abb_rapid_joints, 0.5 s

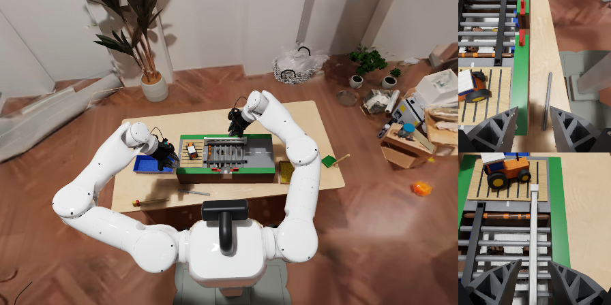R joints 8 -72 -24 -47 60 16 65, 570 -27 217, 3 54 -84, 100 -4 0, 29. L joints -27 -24 33 -95 -45 14 -70, 403 215 242, -2 -50 -87, -100 5 0, 28. Camera -173 -20 1273, 52 0 -86, -4 -100 -2
T_ROB_R: MoveAbsJ [7.6,-71.5,-24.3,-46.7,59.5,16.2,65.2], vmax, fine, tool0;
T_ROB_R: g_MoveTo 29.2;
T_ROB_L: MoveAbsJ [-26.9,-23.8,32.8,-94.8,-44.6,14.1,-70.3], vmax, fine, tool0;
T_ROB_L: g_MoveTo 27.7;

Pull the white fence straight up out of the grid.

T_ROB_R: MoveAbsJ [4.5,-74.2,-24.3,-44.4,59.6,15.4,63.2], vmax, fine, tool0;
T_ROB_R: g_MoveTo 30.5;
T_ROB_L: g_MoveTo 28.0;
